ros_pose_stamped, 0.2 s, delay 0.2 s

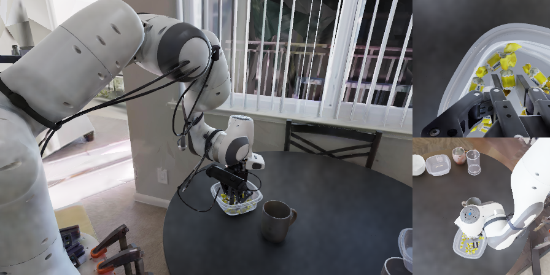R 611 125 17, 0 0 -100, -19 98 0, 23. Camera 55 -484 660, 52 75 -42, 83 -56 2
pose: {position: {x: 0.6115, y: 0.1246, z: 0.0173}, orientation: {x: 0.098, y: -0.995, z: -0.001, w: 0.000}}
gripper: {position: 0.0235}

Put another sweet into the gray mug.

gripper: {position: 0.0001}
